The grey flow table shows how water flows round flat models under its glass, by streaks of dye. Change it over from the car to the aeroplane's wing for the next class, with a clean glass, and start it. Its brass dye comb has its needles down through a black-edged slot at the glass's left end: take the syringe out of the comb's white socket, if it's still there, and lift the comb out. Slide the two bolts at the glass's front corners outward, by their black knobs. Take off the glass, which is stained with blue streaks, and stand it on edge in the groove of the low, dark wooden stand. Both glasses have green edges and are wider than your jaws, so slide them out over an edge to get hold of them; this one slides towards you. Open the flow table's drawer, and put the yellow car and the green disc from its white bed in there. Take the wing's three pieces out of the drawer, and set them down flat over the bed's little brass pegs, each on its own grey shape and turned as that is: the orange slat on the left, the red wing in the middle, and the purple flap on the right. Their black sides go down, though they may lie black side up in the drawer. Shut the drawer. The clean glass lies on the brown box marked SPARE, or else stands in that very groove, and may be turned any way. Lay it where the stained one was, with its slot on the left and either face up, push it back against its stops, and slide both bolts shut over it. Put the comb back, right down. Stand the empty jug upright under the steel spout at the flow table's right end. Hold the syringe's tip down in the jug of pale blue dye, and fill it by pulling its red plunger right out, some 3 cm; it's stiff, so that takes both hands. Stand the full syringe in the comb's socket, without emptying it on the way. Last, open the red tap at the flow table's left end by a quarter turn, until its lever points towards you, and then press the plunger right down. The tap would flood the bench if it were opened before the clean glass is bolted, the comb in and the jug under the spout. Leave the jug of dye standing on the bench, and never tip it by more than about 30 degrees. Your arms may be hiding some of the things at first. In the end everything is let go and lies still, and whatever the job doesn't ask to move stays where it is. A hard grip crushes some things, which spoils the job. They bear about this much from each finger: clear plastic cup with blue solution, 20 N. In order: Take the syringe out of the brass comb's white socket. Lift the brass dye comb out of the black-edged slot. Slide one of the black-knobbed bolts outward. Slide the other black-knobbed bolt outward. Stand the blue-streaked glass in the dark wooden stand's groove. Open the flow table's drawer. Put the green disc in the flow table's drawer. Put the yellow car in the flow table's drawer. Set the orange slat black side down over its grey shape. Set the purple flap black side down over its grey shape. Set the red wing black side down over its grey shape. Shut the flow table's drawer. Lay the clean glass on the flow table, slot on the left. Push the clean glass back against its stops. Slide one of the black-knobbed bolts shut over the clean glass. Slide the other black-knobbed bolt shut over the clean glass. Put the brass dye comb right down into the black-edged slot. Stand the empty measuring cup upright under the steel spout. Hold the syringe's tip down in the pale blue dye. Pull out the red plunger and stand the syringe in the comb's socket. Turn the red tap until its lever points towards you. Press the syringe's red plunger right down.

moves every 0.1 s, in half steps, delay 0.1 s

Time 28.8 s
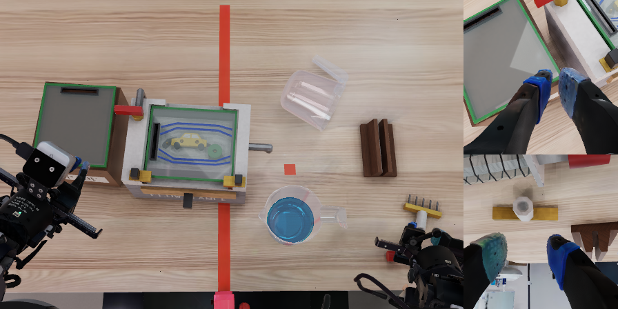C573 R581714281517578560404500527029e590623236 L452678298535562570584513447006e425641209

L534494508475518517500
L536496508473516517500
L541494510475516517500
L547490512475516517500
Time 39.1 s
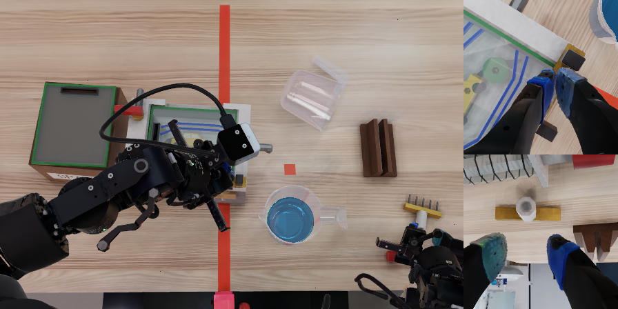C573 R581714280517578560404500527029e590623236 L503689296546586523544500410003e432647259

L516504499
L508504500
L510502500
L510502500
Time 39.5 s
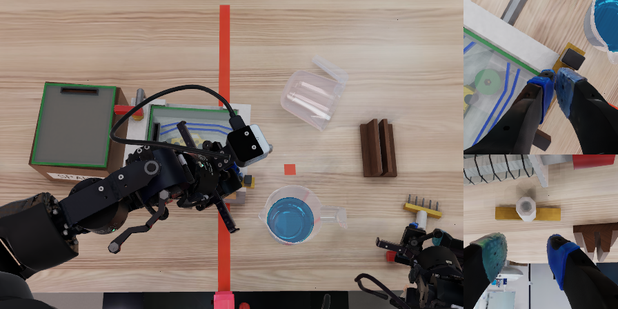C573 R581714280517578560404500527029e590623236 L506689296546586523544500410003e434648260

L514502499
L510504500
L510502498
L510500496
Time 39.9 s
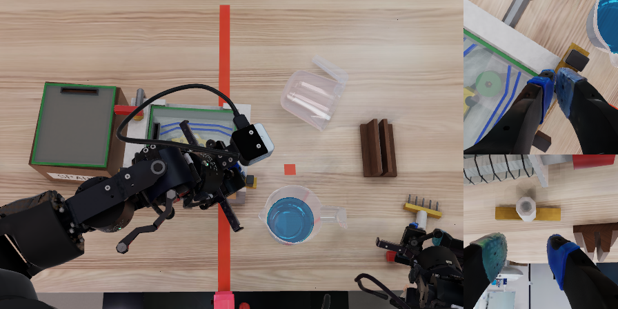C573 R581714280517578560404500527029e590623236 L506690296543587523545501411003e435648261

L510498496
L510500498
L510498498
L508498496
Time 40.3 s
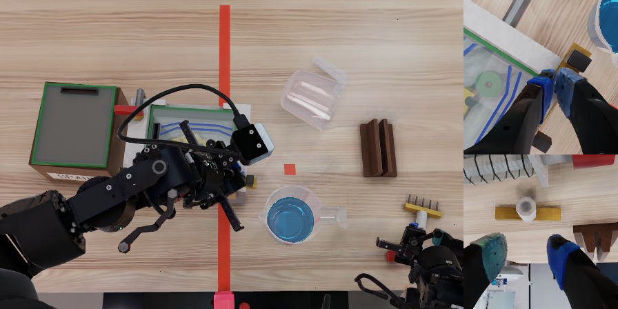C573 R581714280517578560404500527029e590623236 L506690297543587523546501411003e436648261

L508498496
L508498496
L508496496
L508498496
L508498496
L508498496
L508498496
R482490495500508506500 L502492496
R466480492501516512500 L494486496
R450472492501524522500 L494478498
R448468497501528524500 L494474502
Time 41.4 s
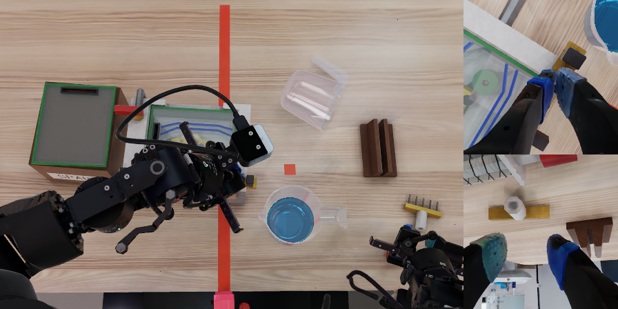C573 R577711279517580558406495534029e590622235 L507689295544587522545500411003e435648261

R448468505501530524500 L484476507
R450470510499532526500 L473480511502494506500
R451470518499532526500 L459488512502492506500
R451468524497530526500 L449492512504492506500
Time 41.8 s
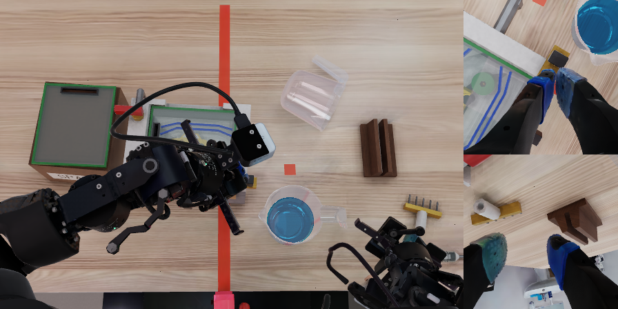C573 R567706279516583553418481554029e591622235 L507684294548585521543498410003e433647260

R453470528497528524500 L426496512504488504500
R452470532499526522500 L412496508504484502500
R459478526499520518500 L414500506502484506500
R459480526499516516509 L414500504502484506500
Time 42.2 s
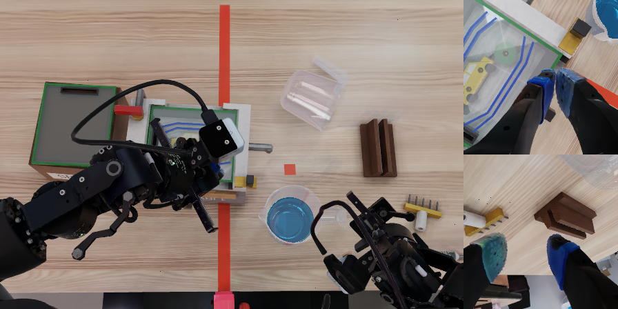C573 R560701283513587547434472570029e590623236 L497681295548584525548499412003e425643256

R461478526497518516509 L410496504502482502500
R453476530499520518506 L398496505502480504500
R467482524501512512500 L422502504502486508500
R463484522499512514507e493512524 L426502502502484508500
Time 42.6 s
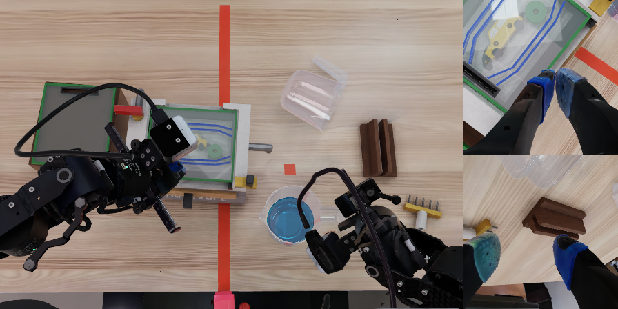C573 R554698286511590543445470578037e589627237 L486679295549582530555498416003e417637248

R459480524495516514506e490516535 L420496502504482502500
R450472534497518516500 L400494501504478504500
R461478528501512512500 L422502500500484508500
R457480526499512514507 L424502496500484508500
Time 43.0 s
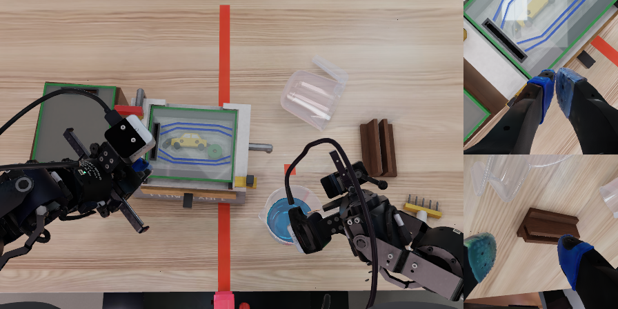C573 R548695289509592538457469585043e587631241 L475677296548579538563498422003e410627240

R453480526493516514507e480518543 L420494498504480504500
R442474535493518516505 L398494497504476508500
R459480528499510512500 L424500494502484508500
R451478530497512512508 L424500494502484510500
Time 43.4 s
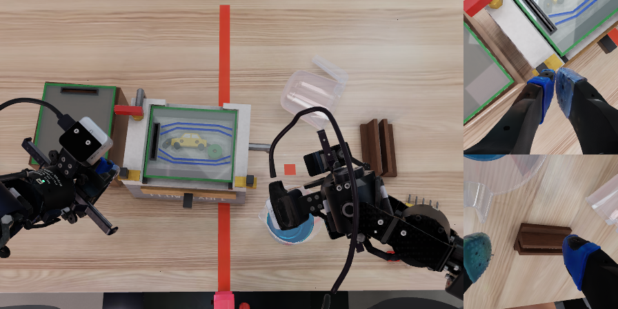C573 R538691293504595532469471590050e583635249 L462675295545577546572499431003e407613235

R445476531491518512507e469508560 L418494494504480506500
R428470538493518518500e463504572 L403494491502478508500
R430470539493516514508 L415498490500482508500
R430472539491518512508 L434496493500488508500
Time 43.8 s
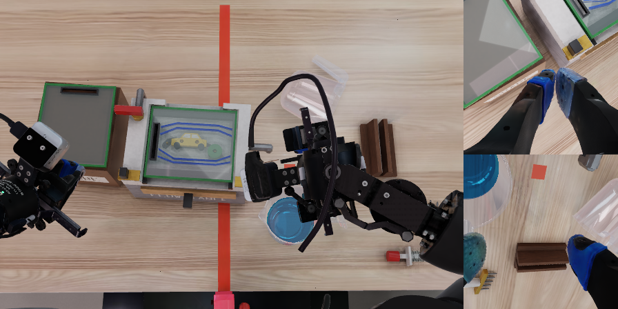C573 R529688298499597525483475595059e577637258 L451673294541573554580499440003e407600232

R422472538489518515505 L446496495500490508500
R445478527494510510500e470480551 L460498498500494508500
R447480527494510510508e471472553 L474502497500498508500
R445480529488512509508 L482502499500500508500
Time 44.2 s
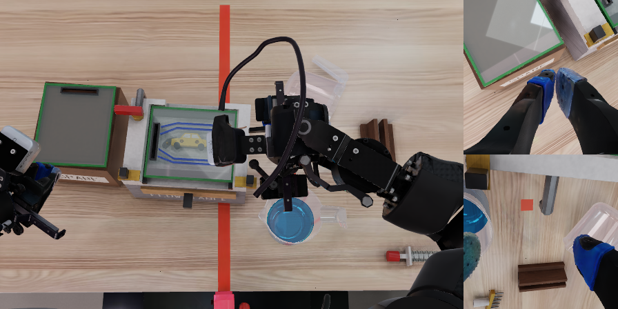C573 R517684302494598517495482598066e568637268 L444672293538573557583499445003e408595232

R430476537488516509505 L484502499498500508500
R443482523492510508500 L484502499498500508500
R441482523490512508506e458470542 L484502501498500508500
R435486525486516509506e448464545 L488502501500500506500
